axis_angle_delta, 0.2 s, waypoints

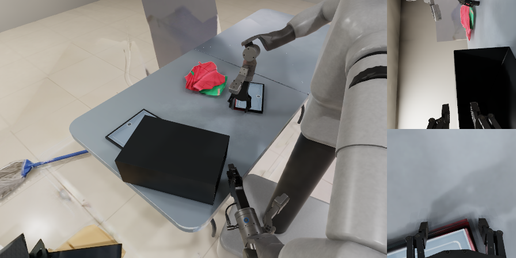R 320 -212 14, 1 28 -96, 100 -6 0, 70. L 218 214 124, 59 -81 0, 0 1 -100, 30. Camera 129 663 770, 30 -63 -72, -90 -43 0

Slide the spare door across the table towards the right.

right position: 0.6 -2.5 -0.1; rotation: -0.01 0.01 -1.00 4.5; gripper: 7.0
left position: 0.0 0.0 0.0; gripper: 3.0
